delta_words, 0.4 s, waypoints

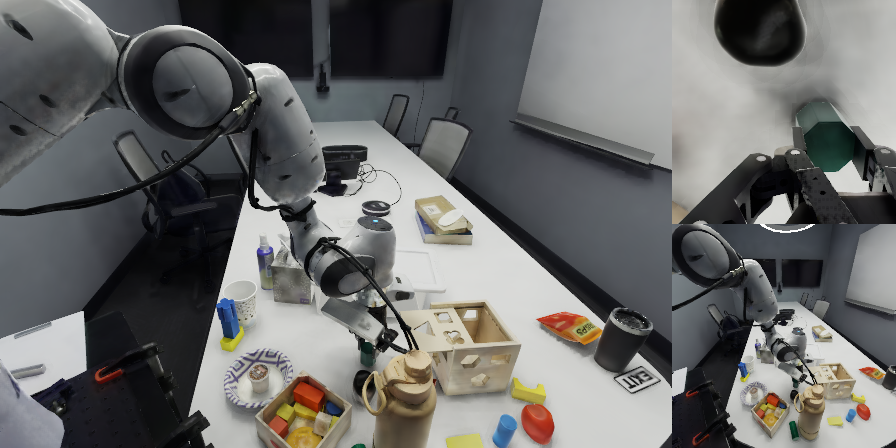R 75 628 557, 0 100 0, -77 0 64, 37. Camera 664, 0 46 89, 100 0 0

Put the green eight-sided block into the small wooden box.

R left 41 up 56 near 25 tipaway 0 close 37
